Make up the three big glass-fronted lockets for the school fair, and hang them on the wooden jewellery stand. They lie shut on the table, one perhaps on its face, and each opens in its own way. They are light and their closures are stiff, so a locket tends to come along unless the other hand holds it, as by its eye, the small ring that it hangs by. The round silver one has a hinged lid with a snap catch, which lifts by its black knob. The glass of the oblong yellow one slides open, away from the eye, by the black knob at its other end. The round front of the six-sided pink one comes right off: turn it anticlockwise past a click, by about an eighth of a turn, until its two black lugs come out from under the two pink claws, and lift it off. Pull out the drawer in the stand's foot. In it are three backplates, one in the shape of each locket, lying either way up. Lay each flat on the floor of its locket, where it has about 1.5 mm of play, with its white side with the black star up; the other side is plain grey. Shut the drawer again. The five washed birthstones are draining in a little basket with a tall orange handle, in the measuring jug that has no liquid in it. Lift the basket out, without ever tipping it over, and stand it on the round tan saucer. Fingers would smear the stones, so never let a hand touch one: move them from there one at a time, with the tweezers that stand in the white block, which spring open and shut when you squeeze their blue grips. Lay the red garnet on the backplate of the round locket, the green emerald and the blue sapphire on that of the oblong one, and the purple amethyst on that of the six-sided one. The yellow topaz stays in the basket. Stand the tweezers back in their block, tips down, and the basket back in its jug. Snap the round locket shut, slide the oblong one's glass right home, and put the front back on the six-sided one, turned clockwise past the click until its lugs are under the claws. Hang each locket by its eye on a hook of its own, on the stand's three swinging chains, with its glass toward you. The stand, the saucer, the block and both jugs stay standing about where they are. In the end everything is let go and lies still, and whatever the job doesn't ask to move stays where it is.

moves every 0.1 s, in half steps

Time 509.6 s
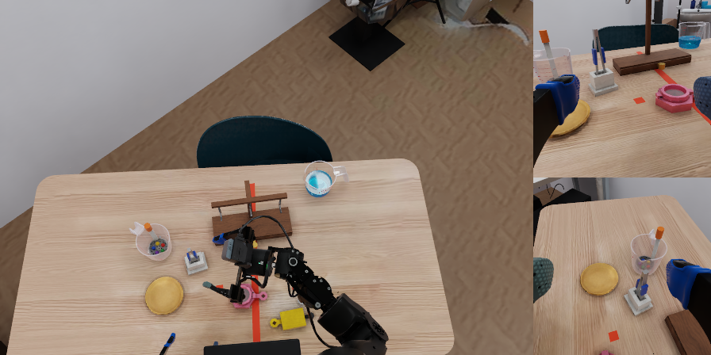C564 R466761325407533515516500599095e550755281 L457794288518490598598508483096e455750221

R519518492501496484500
R539540485501494468500
R552548482501492460494
R555548484501494460494e551464516
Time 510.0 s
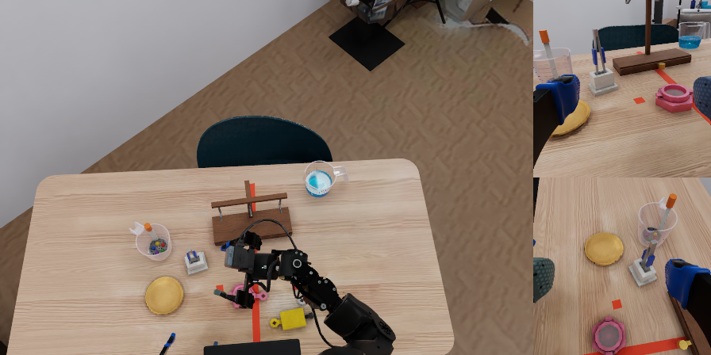C564 R472768321414551510511499599092e554753282 L457794288518490598598508483095e455750221

R555548484501494460492e549460518
R559550489503494458495
R557546491503494460494
R553544486503494460500
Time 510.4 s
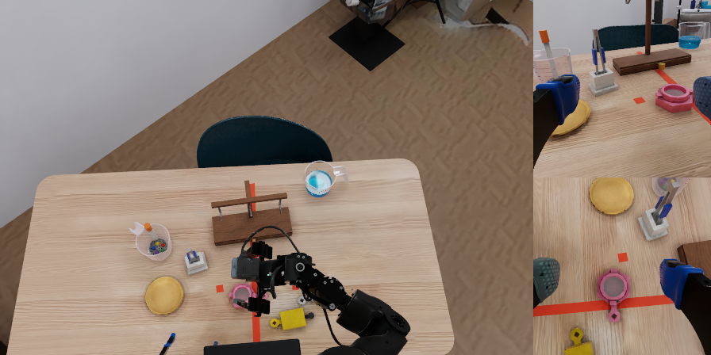C564 R482778317431572506504496600084e561748284 L457794288518490598598508483095e455750221

R553544484503494460495e523472514
R553544486503494460500e521472516
R559546489503494458494
R555544490503494460500
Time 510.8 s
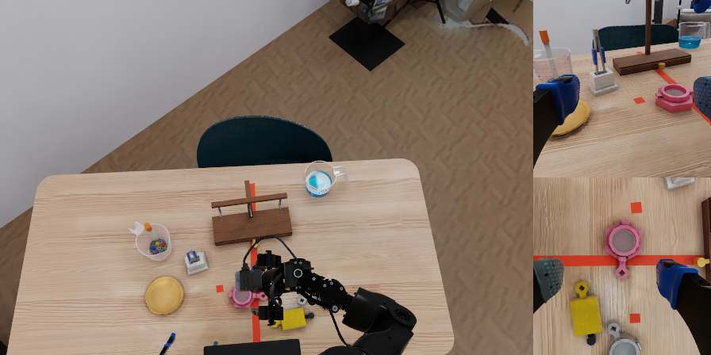C564 R492788313453588503497495600077e563745286 L457794288518490598598508483095e455750221

R553544486501494462494
R551544484501494462500
R551546484501494462494
R548548480499494462500
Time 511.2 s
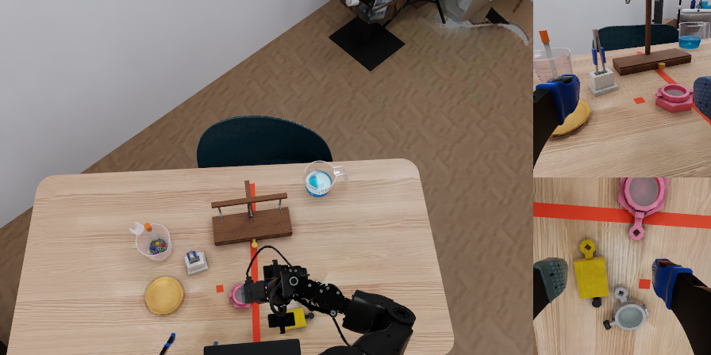C564 R502797309478598502491496599070e563745286 L457794288518490598598508483095e455750221

R548550480499494462494
R546548480499494462500
R546546480499494462495
R540540481499494468500
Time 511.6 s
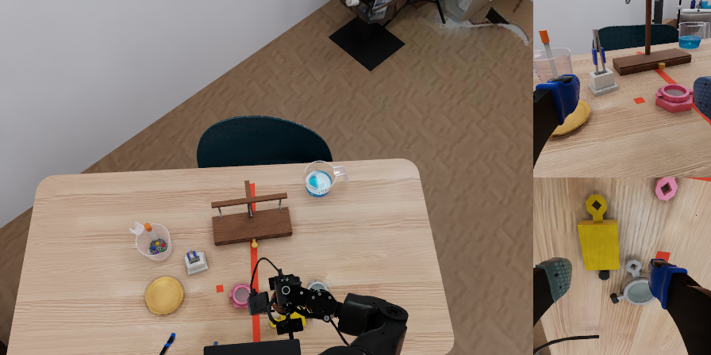C564 R511805306502600502485498599065e561746286 L457794288518490598598508483095e455750221

R529532484498496476500
R521530488499498484500e489518483
R515528493501498490500e492520481
R511526489498500494500
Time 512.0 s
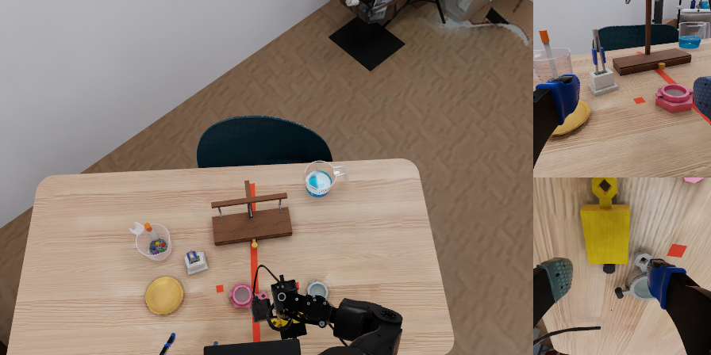C564 R516811304515599503482500598063e559749284 L457794288518490598598508483095e455750221

R511522491498500494500
R508520495498500494500
R508518497
R508518495498500494500
